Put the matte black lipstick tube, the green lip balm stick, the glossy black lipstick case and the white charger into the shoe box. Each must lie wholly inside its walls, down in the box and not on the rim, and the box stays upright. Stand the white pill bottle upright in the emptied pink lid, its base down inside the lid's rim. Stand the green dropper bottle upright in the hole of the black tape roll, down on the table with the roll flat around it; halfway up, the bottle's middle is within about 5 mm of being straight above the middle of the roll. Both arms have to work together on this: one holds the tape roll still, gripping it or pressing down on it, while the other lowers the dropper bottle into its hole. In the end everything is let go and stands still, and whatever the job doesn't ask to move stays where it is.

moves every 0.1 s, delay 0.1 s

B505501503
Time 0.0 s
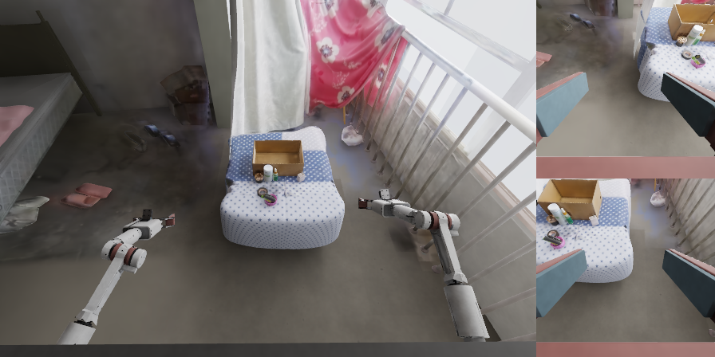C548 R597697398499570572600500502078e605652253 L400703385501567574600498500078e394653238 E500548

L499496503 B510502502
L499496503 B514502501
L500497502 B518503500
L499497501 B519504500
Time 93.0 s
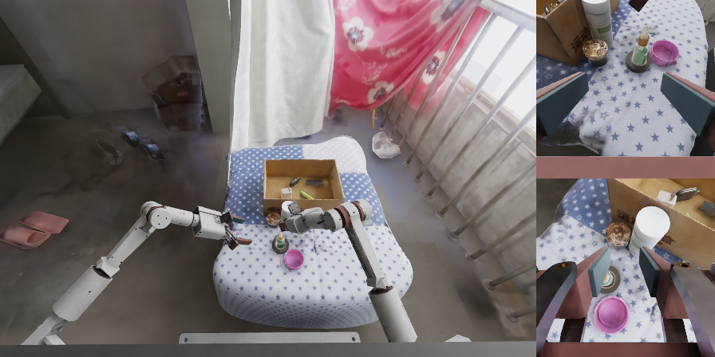C548 R516680362479582553590494544033e574648251 L483685354570569519530496405077e384645263 E500548

R499500500501506502500 L493495500500497503500
R500500501501506501500e503501500 L494494500499498503500
R501500504503510502500e502501500 L490493501499497504500
R501500504503511502500 L489491502500496504500
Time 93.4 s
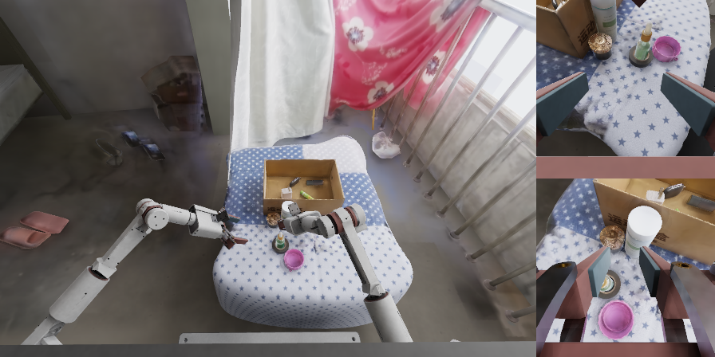C548 R516679363484580558595496532033e572649249 L479682354565573521535496406077e384645262 E500548

R500500501501506501500 L493495501500497502500
R498500501501506501538 L495495500499498502500
R501500503502509502538e501500501 L492494500499497504500
R500500502502509502527e503501503 L492493501500497504500
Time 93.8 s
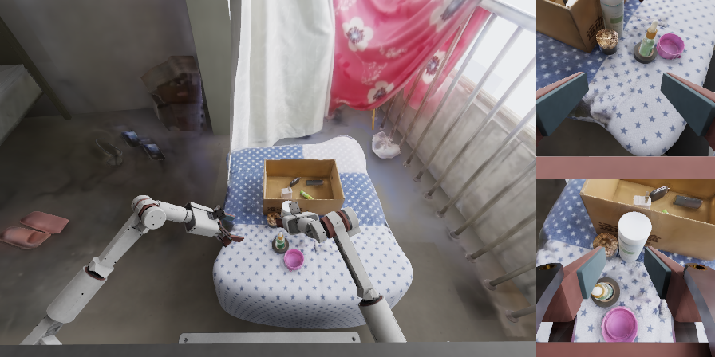C548 R516679365490578562598497519053e570648247 L475680354560576523540497408077e384645263 E500548

R501500503502507501509 L494494500499497502500
R500501504502508502500 L494494501499497502500
R501502505502509502500 L494495501500498503500
R501502505502509502500e500499506 L495496501500498502500
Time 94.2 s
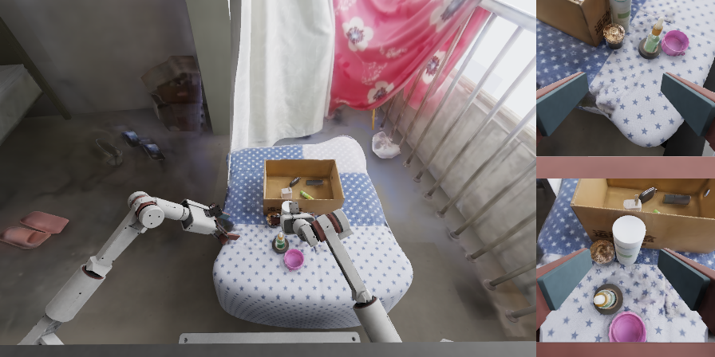C548 R517679366497576565600499506070e569648248 L472677354556579525544498410077e384645264 E500548

R500501503501506501500e506500510 L497498500
R500501504 L498499500
R500503504 L499499500
R500504504 L499499500500500501500
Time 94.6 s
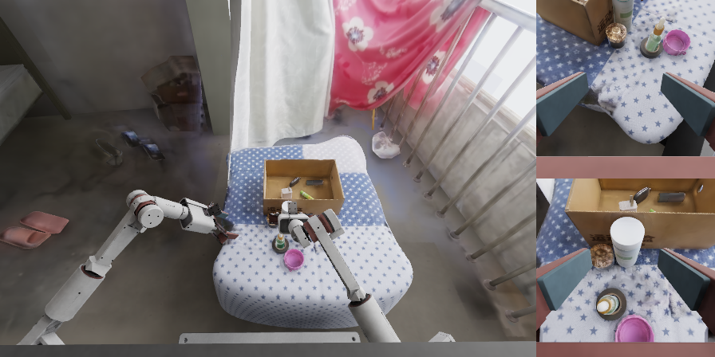C548 R517680367500575566600500500071e569648250 L471676354555580526545498411077e384645264 E500548

R501504504e511501509
R501503504e513501511 L499499500500499501500
R502503505 L499499500
R501503504 L499499500e495498503
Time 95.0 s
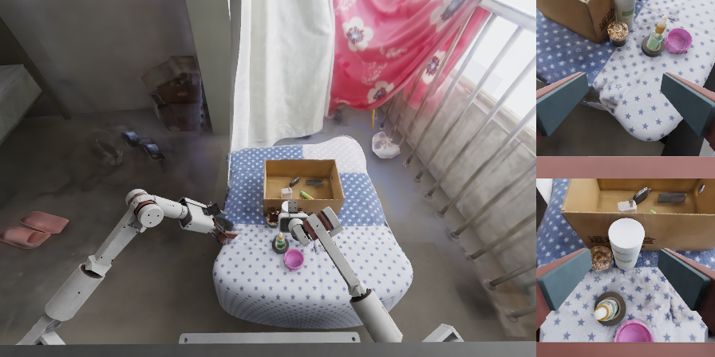C548 R517681369500575566600500499071e572648253 L470676354553581526546499411077e384645265 E500548

R500503503 L499499500e495498503
R500503504 L498499501
R501504504e509500508 L499499500500499501500
R501504504e510500509 L498500500
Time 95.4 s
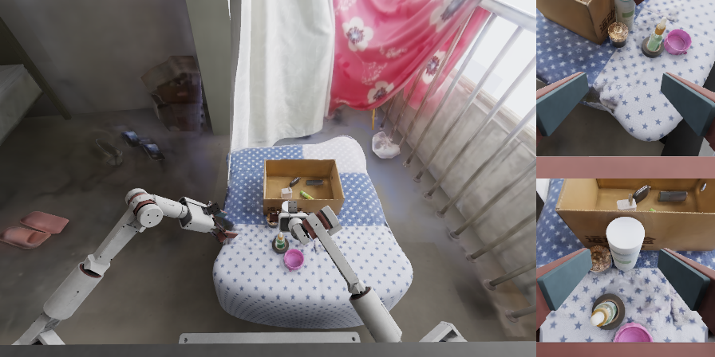C548 R517683371500575566600500499071e572648254 L470675354553581526546499411077e383644265 E500548

R501503504 L499499500
R500502502
hold
hold
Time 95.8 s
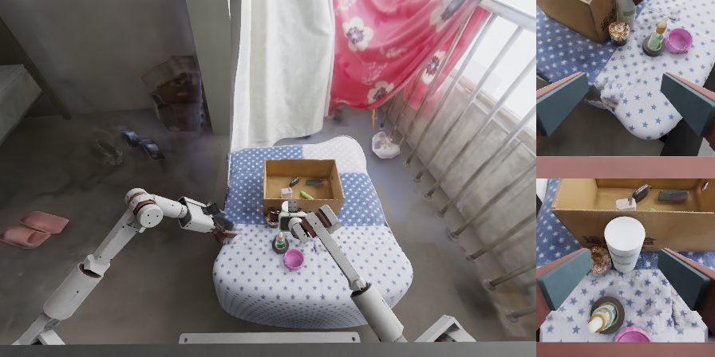C548 R518684372501575566600500499071e574647257 L469675354552581527546499411077e383644265 E500548

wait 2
R500509509
R500518518501499500500
R499518517
R499515513
R499513512
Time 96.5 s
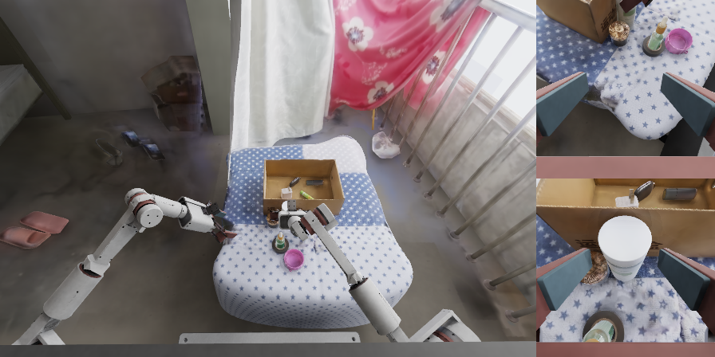C548 R518690378500574567600500500071e575647260 L469675354552581527546499411077e383644265 E500548

R500513512e505497512
R500508507500500500494e505498509
R501502503500500500494
R500500500500500500488
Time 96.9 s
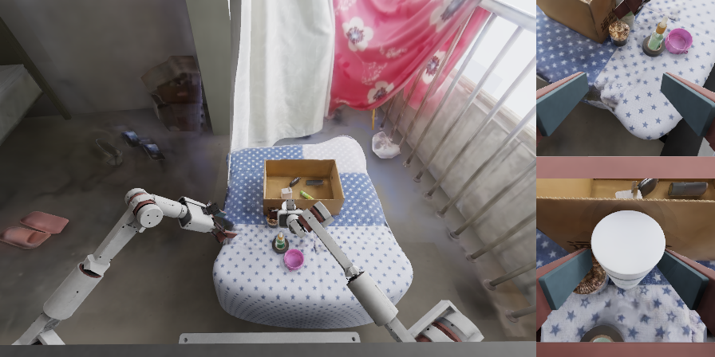C548 R517694381500575567600500500068e576646263 L469675354552581527546499411077e383644265 E500548

R500500500500500500488
R500500500500500500488
R500500500500500500488
R500500500500500500490
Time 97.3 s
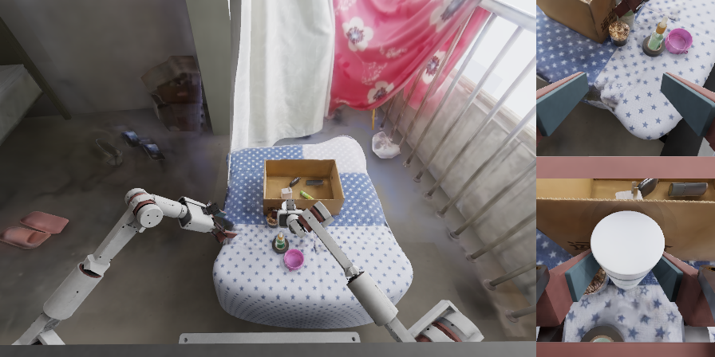C548 R517694381500575567600500500052e576646263 L469675354552581527546499411077e383644265 E500548

R500500500500500500494
R500501500500500500495
R500501500500500500495
R500500500500500500495
R500490497500500500504
R501480494
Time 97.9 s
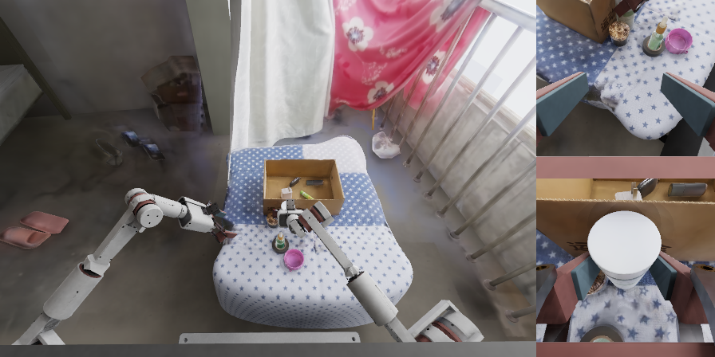C548 R517693381500575567600500500049e576646263 L469675354552581527546499411077e383644265 E500548

R500476496
R499476498
R500486499
R499495500
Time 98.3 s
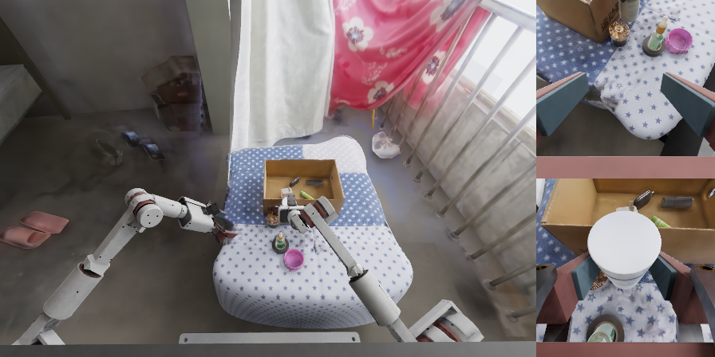C548 R517685379500575567600500500048e576646263 L469675354552581527546499411077e383644265 E500548

hold
Re504500503
R502492491
R504483483500499500500e504505489
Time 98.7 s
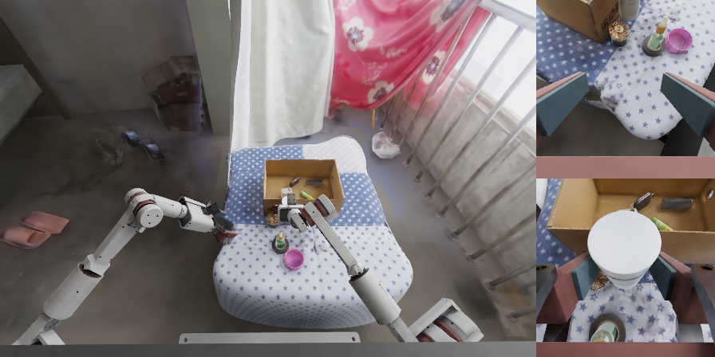C548 R517683378500575567600500500048e576646263 L469675354552581527546499411077e383644265 E500548

R502475472500498500500
R502469465500498500500
R502478464500498501500
R502488466501498501500
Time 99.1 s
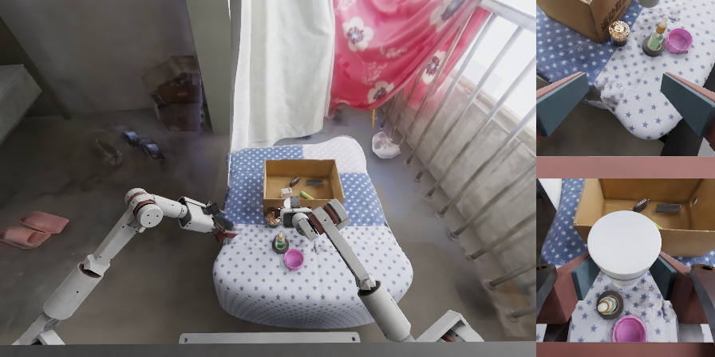C548 R518672367498574567600500503048e577648257 L469675354552581527546499411077e383644265 E500548

R504494468500498500500
R503502468500498500500
R502509467500498500500
R502512469
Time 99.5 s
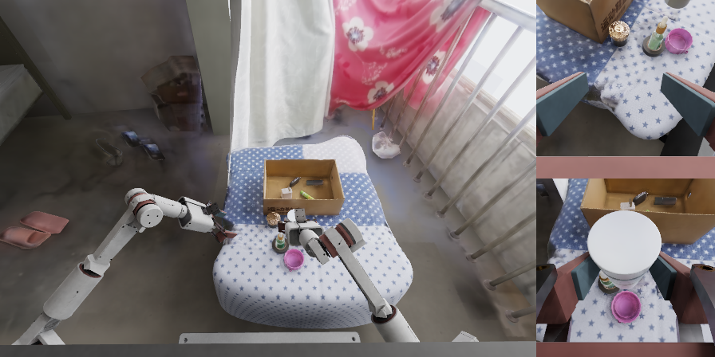C548 R520670353496574567600500506048e581650248 L469675354552581527546499411077e383644265 E500548

R502517477499498500500
R501522483
R502522487
R501518489500499500500
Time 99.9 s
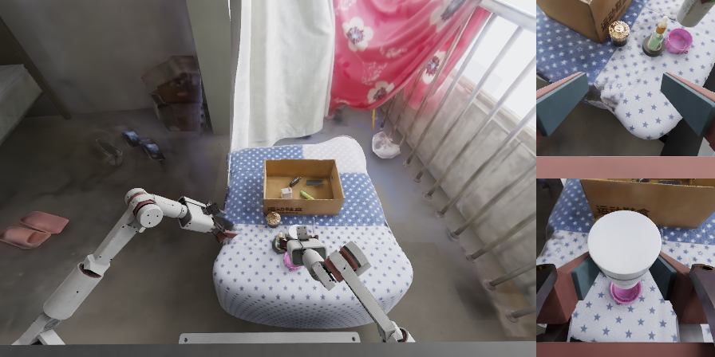C548 R520677345495574567600501508048e586652240 L469675354552581527546499411077e383644265 E500548

R501513492
R501511495
R500510498
R500509499
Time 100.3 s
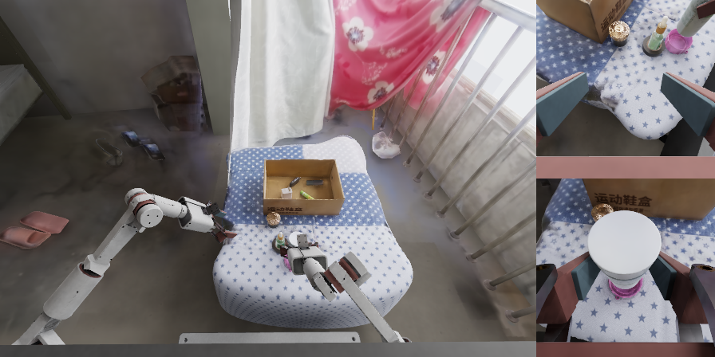C548 R520682342494574567600501508048e589652236 L469675354552581527546499411077e383644265 E500548

R500508498
R500506498
R499506499
R499506499
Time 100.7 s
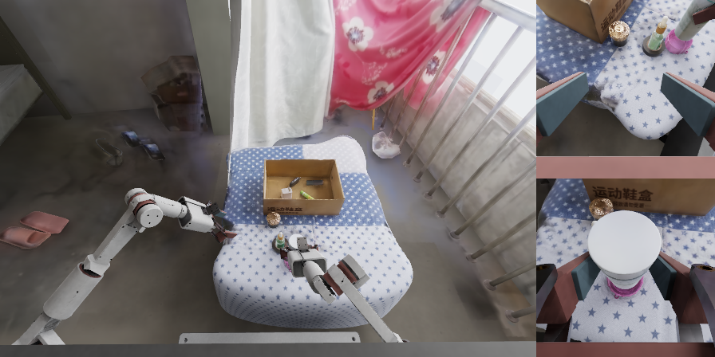C548 R521685342494574567600501508048e589652235 L469675354552581527546499411077e383644265 E500548

R500506499
R500504499
R500502499
hold
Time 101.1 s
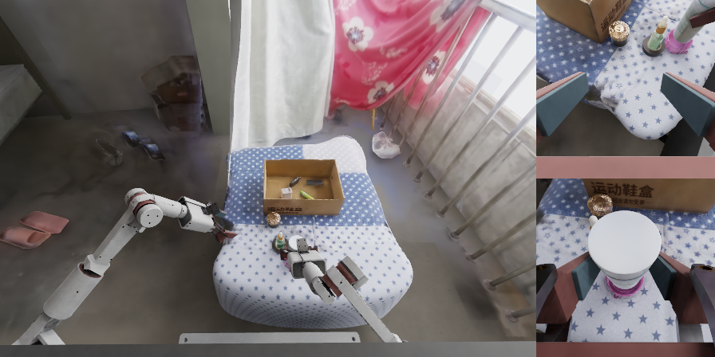C548 R521686342494574567600500508048e590652235 L469675354552581527546499411077e383644265 E500548

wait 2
R500506499
R499511499499499500500
R499511499
R500508500
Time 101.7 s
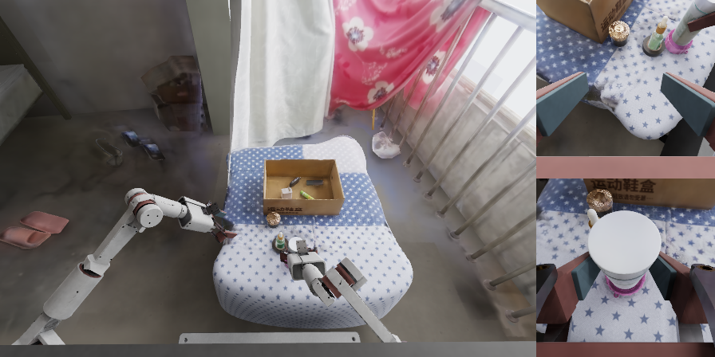C548 R520689341494575566600501509048e591652234 L469675354552581527546499411077e383644265 E500548

R500506500
R500506500
R501506500
R500505500
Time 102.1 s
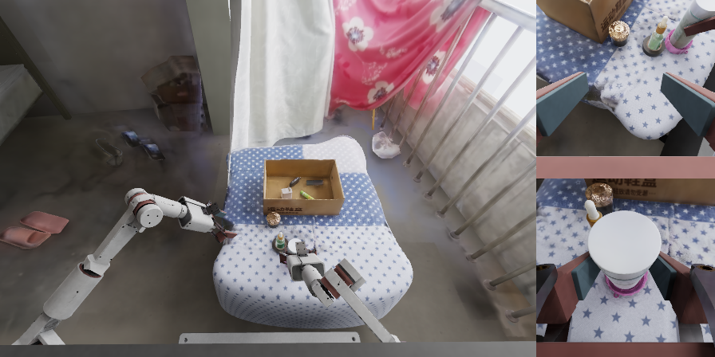C548 R520691341493575566600501509048e591652234 L469675354552581527546499411077e383644265 E500548

R500505499
R500505499
R500503500
hold
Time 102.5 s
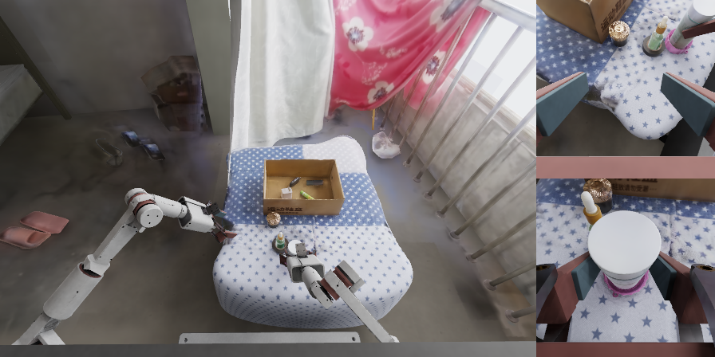C548 R520693341493575566600501509048e591652234 L469675354552581527546499411077e383644265 E500548

hold
hold
R500500500500500499517
R500500500500500499517
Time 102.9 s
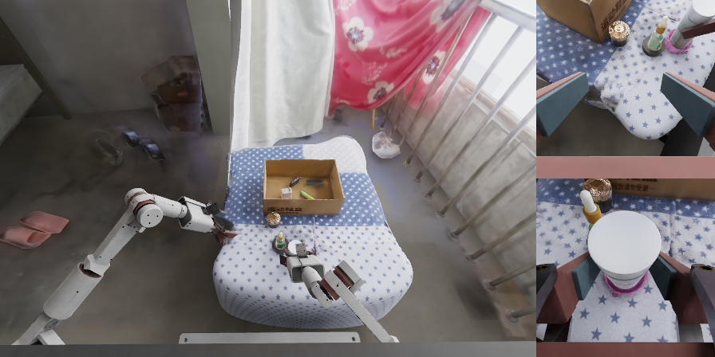C548 R520693341494575566600500509050e591652234 L469675354552581527546499411077e383644265 E500548

R500500500500500500513
hold
hold
hold
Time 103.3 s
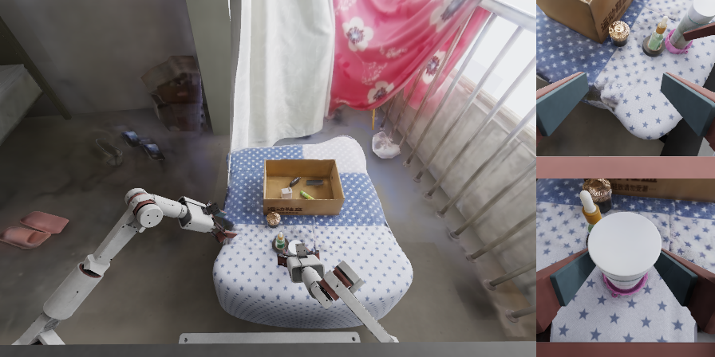C548 R520693341494575566600500509064e591653233 L469675354552581527546499411077e383644265 E500548

hold
R502492494
R503482488
R501477485
R499475485
R499469489
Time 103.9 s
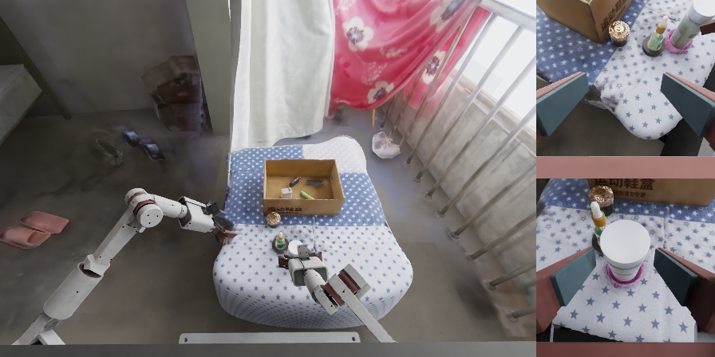C548 R521686336494575566600500509064e591653232 L469675354552581527546499411077e383644265 E500548

R499462493
R499467496
R499474497
R500487498
